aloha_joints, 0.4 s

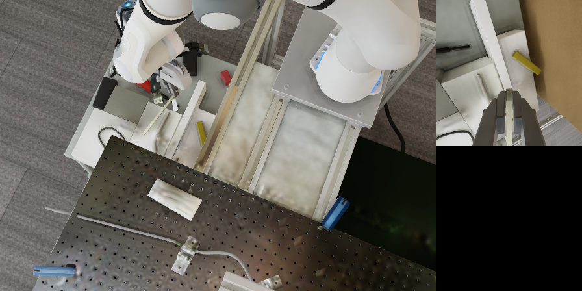R joints -66 58 -7 -113 41 146 -50, 426 153 222, -34 17 -92, -90 22 38, 7. Camera 67 625 1659, 12 -25 -96, -91 -42 0
[-1.151, 1.013, -0.125, -1.964, 0.721, 2.548, -0.878, 0.09]

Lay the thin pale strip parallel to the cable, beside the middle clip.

[-0.899, 0.509, -0.168, -2.507, 0.805, 2.705, -0.496, 0.00]
